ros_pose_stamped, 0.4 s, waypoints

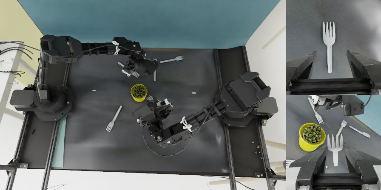R -33 -37 193, 88 20 -42, 39 -80 45, 24. L 192 59 61, 6 12 -99, -85 53 2, 51. Camera -307 -13 951, 36 1 -93, 3 -100 0
right_pose: {position: {x: -0.0328, y: -0.0373, z: 0.1925}, orientation: {x: 0.787, y: 0.303, z: 0.531, w: 0.080}}
right_gripper: {position: 0.0238}
left_pose: {position: {x: 0.1923, y: 0.0593, z: 0.0606}, orientation: {x: -0.483, y: 0.873, z: 0.039, w: 0.054}}
left_gripper: {position: 0.0511}

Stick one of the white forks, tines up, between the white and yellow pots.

right_pose: {position: {x: -0.0018, y: 0.0083, z: 0.2087}, orientation: {x: 0.824, y: 0.050, z: 0.560, w: -0.069}}
right_gripper: {position: 0.0002}
left_pose: {position: {x: 0.1912, y: 0.0537, z: 0.0703}, orientation: {x: -0.478, y: 0.876, z: 0.023, w: 0.060}}
left_gripper: {position: 0.0522}
